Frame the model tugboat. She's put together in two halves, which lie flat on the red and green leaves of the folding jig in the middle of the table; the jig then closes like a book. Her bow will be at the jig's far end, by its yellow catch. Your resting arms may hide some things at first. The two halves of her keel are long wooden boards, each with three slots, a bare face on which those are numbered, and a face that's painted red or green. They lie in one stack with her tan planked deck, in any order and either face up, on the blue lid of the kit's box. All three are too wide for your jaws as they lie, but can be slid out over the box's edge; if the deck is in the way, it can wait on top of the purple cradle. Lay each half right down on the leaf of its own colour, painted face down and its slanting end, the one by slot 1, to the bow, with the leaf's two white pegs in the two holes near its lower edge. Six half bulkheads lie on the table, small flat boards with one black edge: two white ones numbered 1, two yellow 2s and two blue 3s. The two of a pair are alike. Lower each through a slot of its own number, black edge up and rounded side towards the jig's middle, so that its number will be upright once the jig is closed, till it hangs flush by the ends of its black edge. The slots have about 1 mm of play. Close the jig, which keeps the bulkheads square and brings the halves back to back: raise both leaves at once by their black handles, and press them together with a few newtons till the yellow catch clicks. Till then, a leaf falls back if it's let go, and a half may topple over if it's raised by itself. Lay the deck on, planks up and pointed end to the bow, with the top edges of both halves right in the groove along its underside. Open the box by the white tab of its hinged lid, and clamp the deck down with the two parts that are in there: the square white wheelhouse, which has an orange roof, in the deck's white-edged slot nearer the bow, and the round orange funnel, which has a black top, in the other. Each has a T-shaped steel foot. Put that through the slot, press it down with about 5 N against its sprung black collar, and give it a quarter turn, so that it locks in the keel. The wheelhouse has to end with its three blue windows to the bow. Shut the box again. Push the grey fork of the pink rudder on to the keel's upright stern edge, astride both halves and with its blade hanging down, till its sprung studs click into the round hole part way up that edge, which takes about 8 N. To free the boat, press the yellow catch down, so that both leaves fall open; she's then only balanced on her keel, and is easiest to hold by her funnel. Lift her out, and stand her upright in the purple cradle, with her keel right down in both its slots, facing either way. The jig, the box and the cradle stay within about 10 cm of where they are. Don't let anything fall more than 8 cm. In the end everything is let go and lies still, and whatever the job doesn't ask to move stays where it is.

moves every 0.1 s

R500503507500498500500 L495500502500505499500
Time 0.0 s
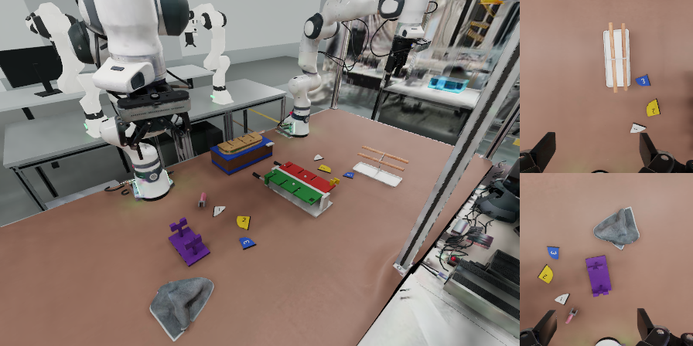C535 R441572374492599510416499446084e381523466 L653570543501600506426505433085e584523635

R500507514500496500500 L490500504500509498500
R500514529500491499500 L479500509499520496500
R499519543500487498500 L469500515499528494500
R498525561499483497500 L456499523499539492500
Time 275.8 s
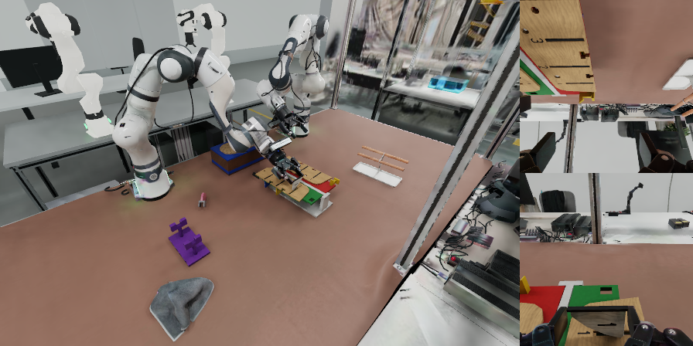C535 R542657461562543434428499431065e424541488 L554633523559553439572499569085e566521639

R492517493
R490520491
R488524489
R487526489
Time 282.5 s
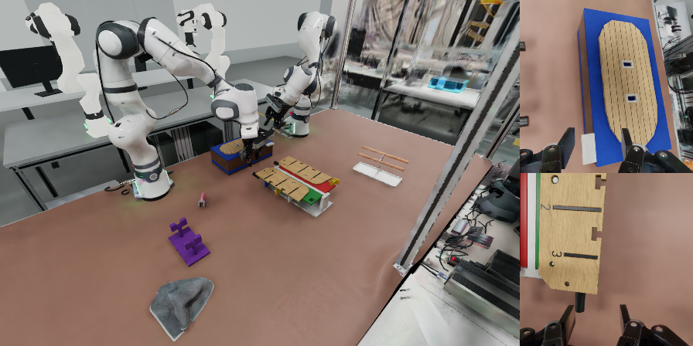C535 R492649487508598516436517425049e385522483 L509638556446584504443460572050e579521648

R495504539534495485500 L495513463519443528500
R498505533531498482500 L507523459520443524500
R499513523525502480500 L523537460521443518500
R498519515520506480500 L534546461521445513500
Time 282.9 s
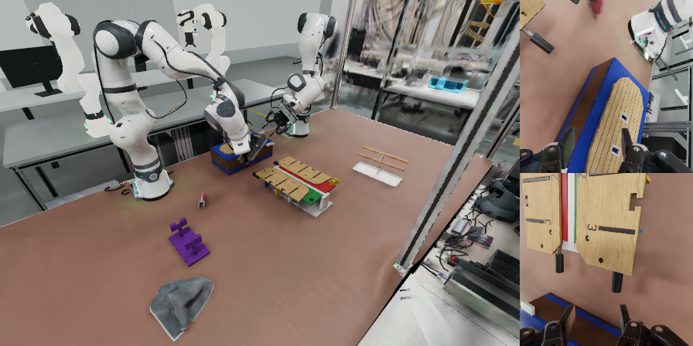C535 R491652497526584548445554436049e384522483 L508641547426565483432430524050e578521643

R495530504513509482500 L545555468521447508500
R493539496509512484500 L551559473520450505500
R494545493504512489500 L554559481518455502500
R496547492502511493500 L555556486516460499500
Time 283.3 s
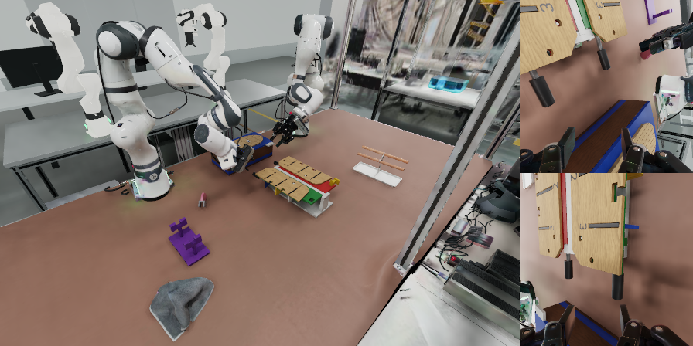C535 R487661497547572552450570448049e388523482 L519654541434564460440424477050e572522636

R506545500500507497500 L548550489514468498500
R516542508500505498500 L542545490512473497500
R521533512 L527542485508481497500
R525527514 L515542480506486497500
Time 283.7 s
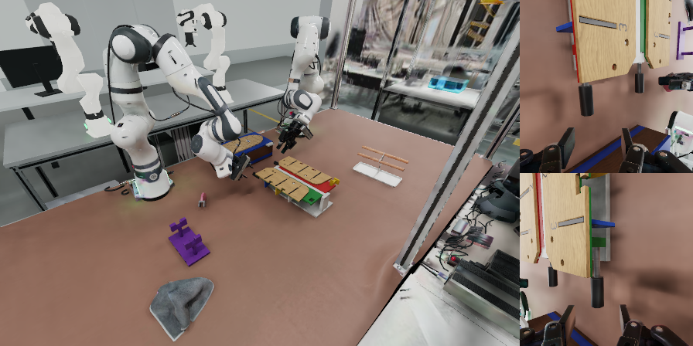C535 R486671497551571548449570450049e396525483 L527665540444568453448426456050e567523629

R524518511 L507537476504491496500
R521511508 L500534476503494497500
R517507506 L500528482502496497500e479514469
R514505505 L502521487502497497500e486511477
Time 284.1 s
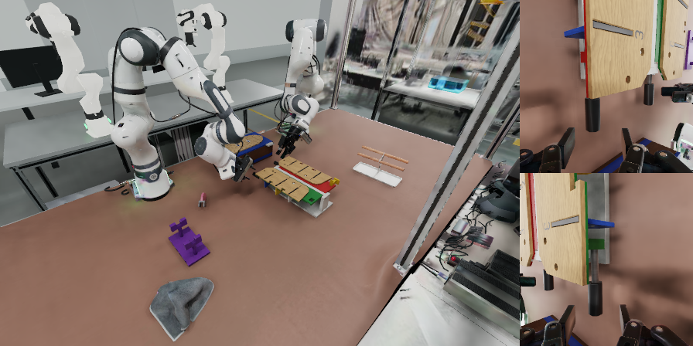C535 R489674498551571548449570450049e401527483 L526671536446569452449428453050e560526623

R513504505 L506516490501497498500
R513504505 L510511491501497498500
R511505505 L511509492501497498500
R508505503 L509509493501497498500
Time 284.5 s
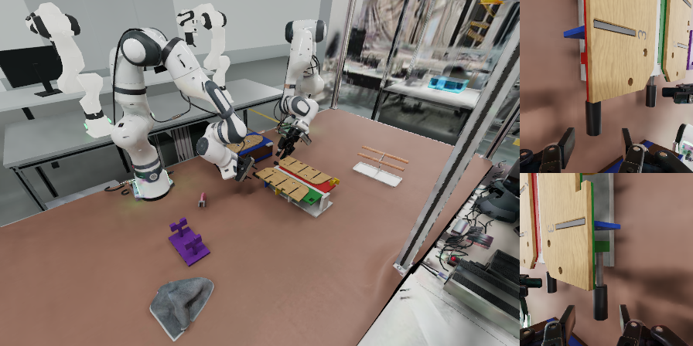C535 R491674500552570549449571451049e403527483 L526672535447569452449428453050e560527621

R504504501 L508509494501497498500
R502502499 L505509496
L503507498
R499497498 L501504500
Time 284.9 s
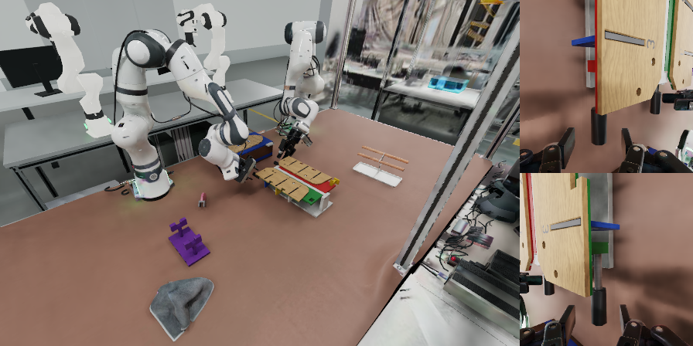C535 R492675500551571549449571451049e405529484 L528675534449570451449429451050e559528619

R499497498
R498497499
R498497500 L500497501
R498497501 L500497501
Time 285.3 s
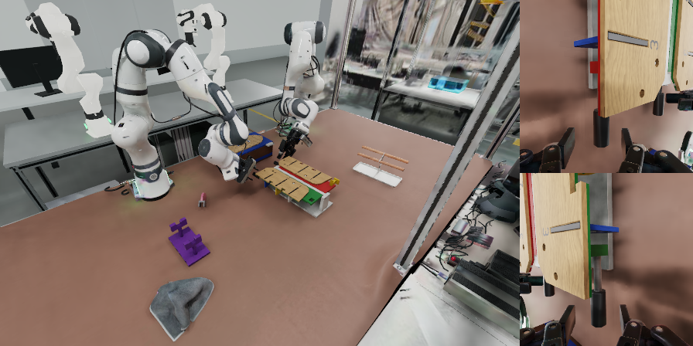C535 R492675499551571549449571451049e405528483 L528675534449571451449430451050e558528618

R498497501 L500497501
R498497501 L499497501
R498497500 L499497501
R498497500 L499497501
R498497500 L499497501
R498497500 L499497501
R498497500 L499497501
R498498500 L500497501
R497499500 L500498502
R497499500 L500499502
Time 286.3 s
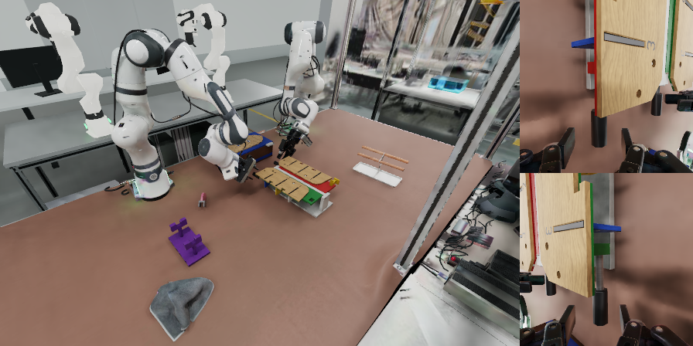C535 R492675500552570549449571451049e404528484 L528674533449571451449429451050e558528619

L500500503
L500500503
L500501503
L500500503
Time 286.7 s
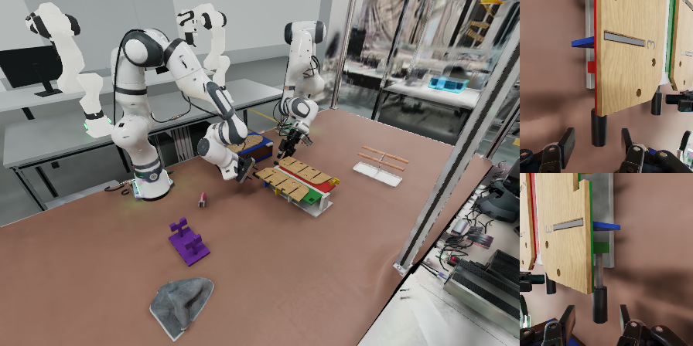C535 R492674500552570549449571451049e404528483 L528675534449571451449429451050e559528619

hold
hold
hold
hold
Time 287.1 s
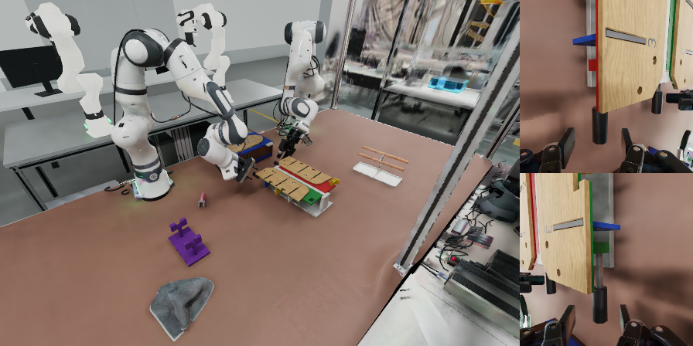C535 R492674500552570549449571451049e404528484 L528674534449571451449429451050e559528619

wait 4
R504505504 L497505496
R507510507 L493509493
R511516512500501501492 L489515489500500500492
R515522516500501501492 L485521485500501500492
R516525516499500501493 L485524483500501500492
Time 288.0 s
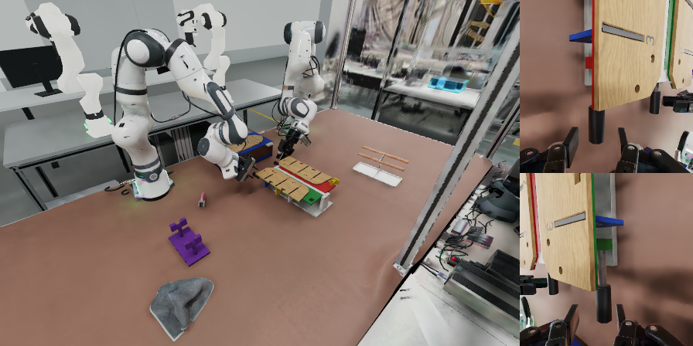C535 R493675502553569549449572453042e405528484 L526675534449570450450429450043e558528619

R517528515 L486526482
R514525510 L490524485
R511521506 L492520488
R509516503 L494516491
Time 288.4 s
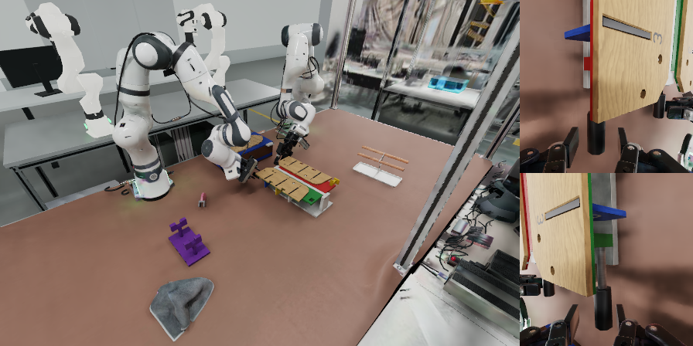C535 R495678505552570549448572453042e409531486 L524678531449571451450429450042e554531615

R508513501 L494512492
R507511501 L494511493
R507511501 L494511493
R506511501 L496511494
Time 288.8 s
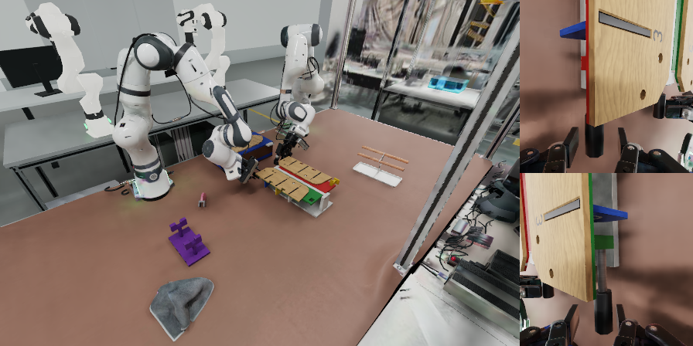C535 R496679505552570549449572453042e410531486 L523679530449570451450429451042e553532614

R504510501 L498510495
R503507499 L501506496
R501503498 L502502498
R500499497 L502498499
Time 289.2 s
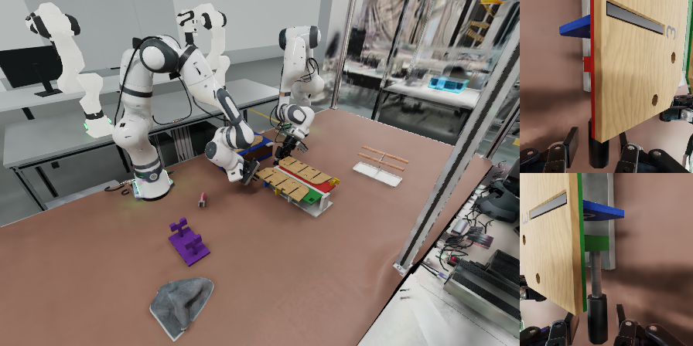C535 R497682506551571548448570452042e413533486 L522682529449571452449430451042e551534611

R500497498 L502496500
R499496498 L501495501
R499496499 L500495501
R499496500 L499495502
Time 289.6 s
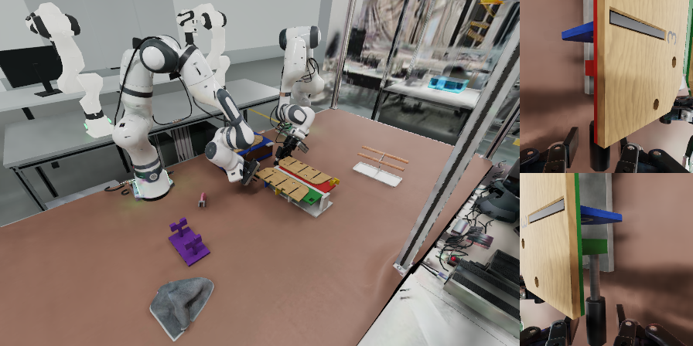C535 R497682505551571548448570452042e413533486 L523682529449571451449429451042e552534611

R499496501 L499495502
R499496501 L499495502
R499496501 L500496502
R499496501 L500497502
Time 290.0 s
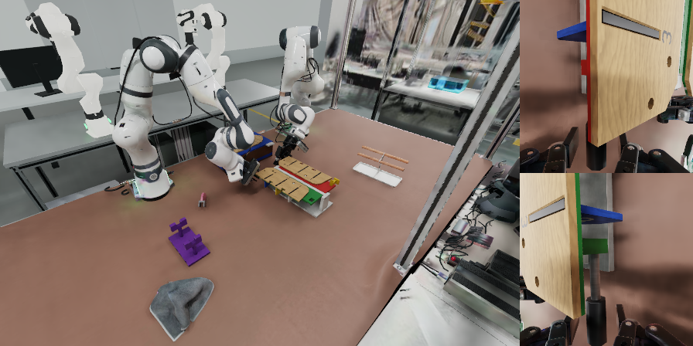C535 R497682505551571548448570452042e413533486 L522681529449570451449429451042e552533611

R499496500 L501498503
R498497500 L501500504
R498498500 L501500504
R497499500 L501500503
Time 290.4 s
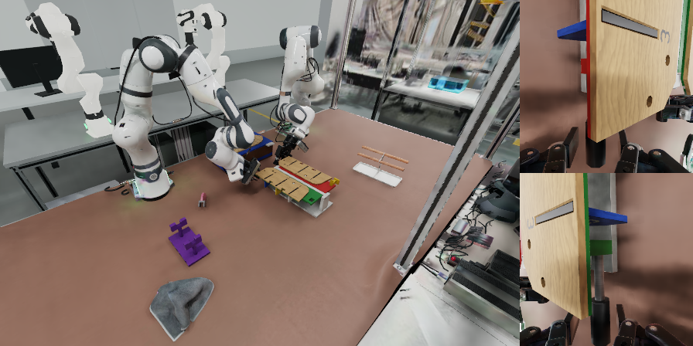C535 R497681505552571548449571452042e413533486 L523681529449570451450429451042e552533612

R496500500
R496500500
R497500500
R498500500500501500460 L500501500500500499460
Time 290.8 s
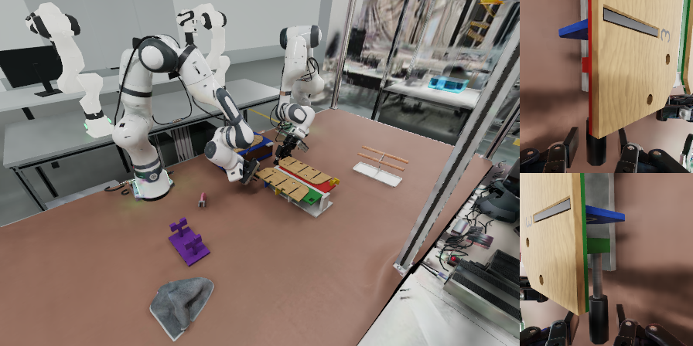C535 R497681505552571548448571452041e412533486 L523681530449570451450429451042e552533612

R499500500500501500460 L501501500500500499460
R500500500500500500460 L501501500500500499460
R500500501500500500475 L501501500500500499474
R501500501500500500478 L499500499500500500479
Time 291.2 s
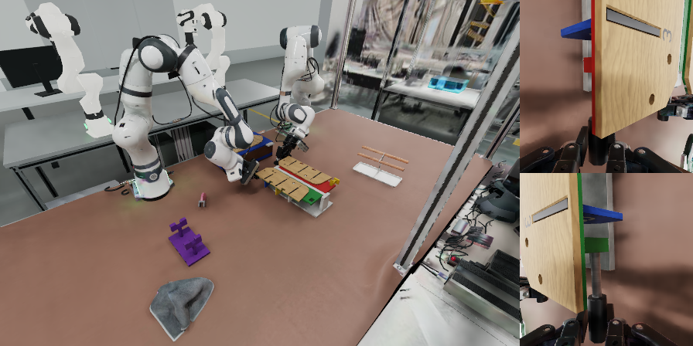C535 R496681505552571548448571452021e412533486 L523681530449571451449429451021e552533612

R501500501500500500478 L499500499500500500479
R501500501500500500478 L499500499500500500479
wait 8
R499498500 L500498500
R498496499 L501496502
R497493498 L502492503
R496489497 L504489504
R495485496 L505484505
R494481495 L505480506
R494476495 L506476506
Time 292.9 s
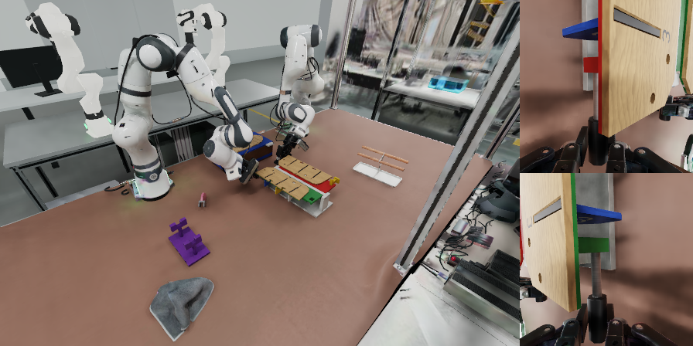C535 R496680504552571547448570452021e410531486 L523680530450571451449430451021e553532614

R494473496 L505472506
R496471497 L504470505
R497469498 L503468503
R499468500 L501466501
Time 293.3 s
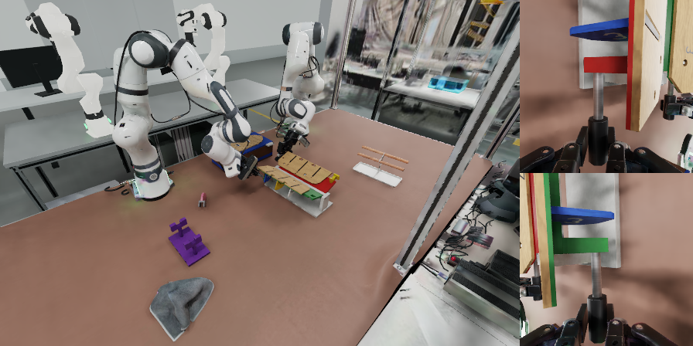C535 R495675503552572547447570451021e405529485 L524675531451571451449430450021e556529618

R501467502 L499466500
R503467504 L497465497
R505468506 L495465496
R507469508 L493466493
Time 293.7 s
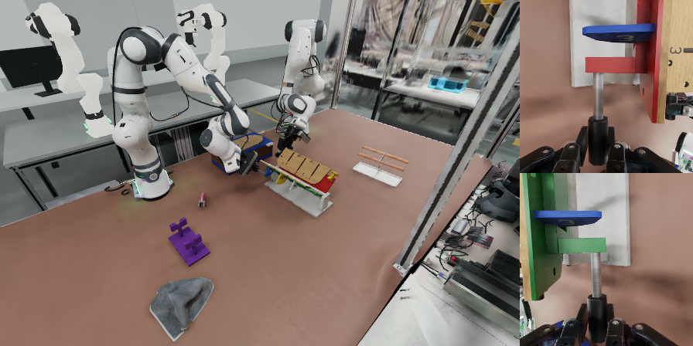C535 R495668504552572546447570451021e399526485 L524668531451572451448430450021e560526622

R509470509 L491467492
R510472511 L489469490
R512473512 L488471489
R513476513 L487475488
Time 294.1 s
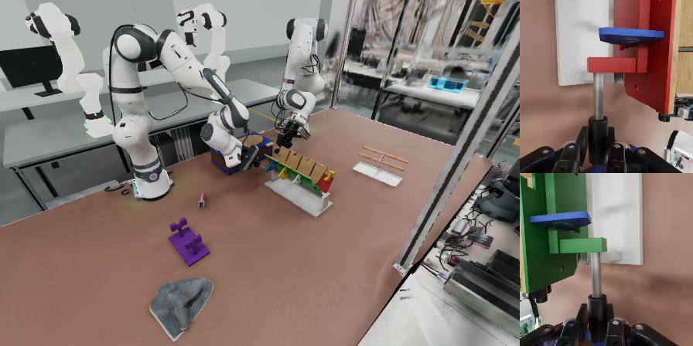C535 R497662505553571546448570452021e395525486 L523662530450571450449430451021e562525626

R513479513 L487478488
R512483512 L487481488
R512485512 L487483488
R511488511 L488486489
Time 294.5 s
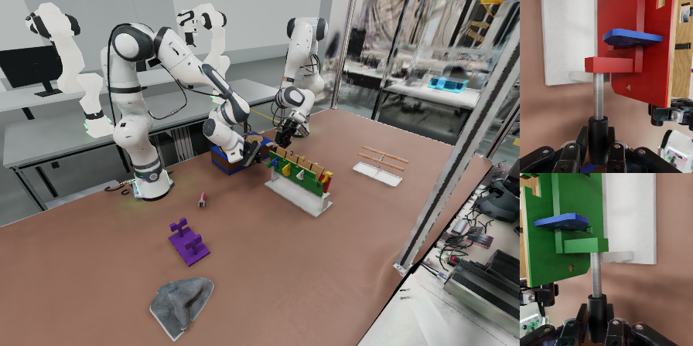C535 R499658508553571547448571452021e393524486 L520658527450570450449429451021e563524628

R510490510 L489488490
R510492510 L489491490
R511494511 L489494489
R512495511 L489495489
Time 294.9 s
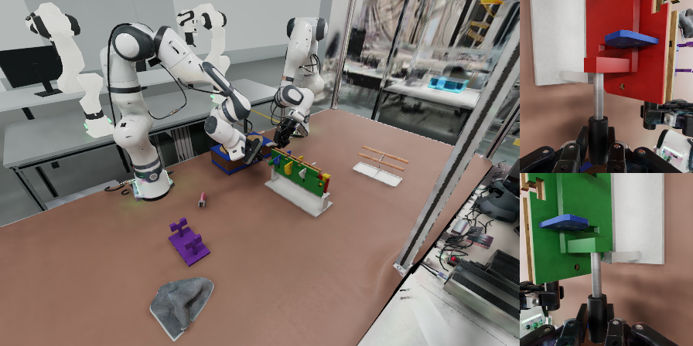C535 R501656509553570547448571452021e393524486 L518656526449570450450428451021e562524628

R513496512 L488496488
R515496514 L486496487
R517496516 L484496484
R519495518 L482495482
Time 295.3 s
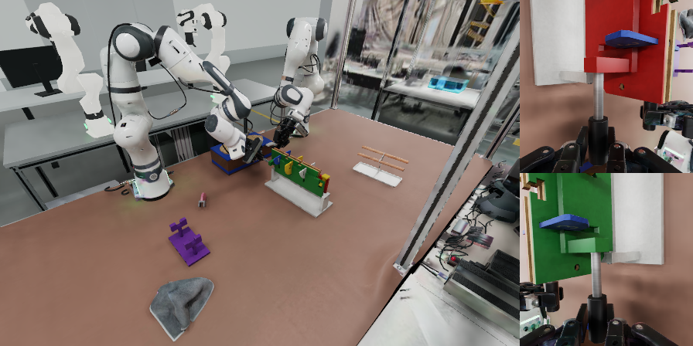C535 R501656509553572545448570451021e393524487 L518655525450571450449429451021e562524628

R522494521503498501490 L480495480
R522494521503498500490 L480495481
R519496518503498501490 L482496482
R519496518503498500490 L482496482
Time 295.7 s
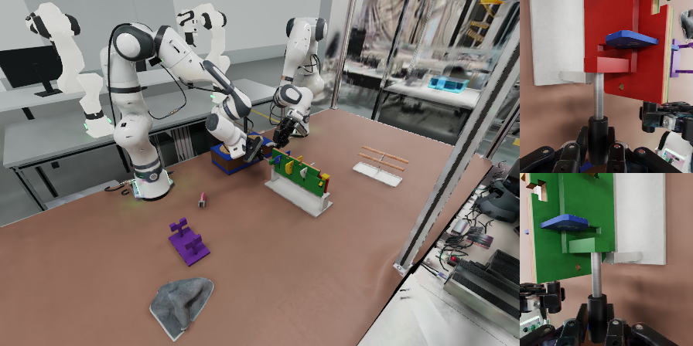C535 R502656510553572545447570451021e393524487 L518655525451571450449430450021e562524628

R519496518503498500490 L482496482
R519496518504498500490 L482496482
R519496518504498500490 L482496482
R519496518504498500490 L481496482
R519496518504498500490 L482496482
R519496518504498500490 L481496482
R519496518504498500490 L482496482
R516497515504498500490 L485496485
R513498512504498500490 L488497488
R510498510504498500490 L491498491
R507499507504498500490 L494498494
R503499504504498500490 L497499497
R500500501504498500490 L500499500
R497501498504498500490 L503500503
R494501495503498500490 L506501506
R494501495503498500490 L506501506
R494501495503498500490 L506501506
